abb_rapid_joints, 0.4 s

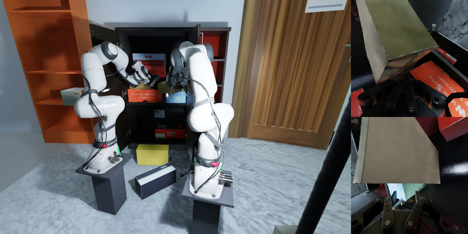R joints 54 23 -31 -105 14 175 -76, 745 29 677, 74 23 -63, 66 -6 75, 56. L joints 51 24 -58 -111 -20 166 153, 761 245 661, 63 -39 -67, -47 50 -73, 1. Camera -730 -333 921, 91 26 -33, 27 -96 1
T_ROB_R: MoveAbsJ [53.7,23.2,-31.2,-104.9,14.0,174.8,-75.6], vmax, fine, tool0;
T_ROB_R: g_MoveTo 56.3;
T_ROB_L: MoveAbsJ [50.9,24.2,-57.8,-110.9,-20.2,165.8,152.6], vmax, fine, tool0;
T_ROB_L: g_MoveTo 0.6;

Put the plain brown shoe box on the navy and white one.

T_ROB_R: MoveAbsJ [52.2,26.4,-29.5,-100.7,15.7,174.3,-76.5], vmax, fine, tool0;
T_ROB_R: g_MoveTo 56.1;
T_ROB_L: MoveAbsJ [48.9,26.4,-57.2,-108.7,-19.5,167.4,151.7], vmax, fine, tool0;
T_ROB_L: g_MoveTo 0.1;
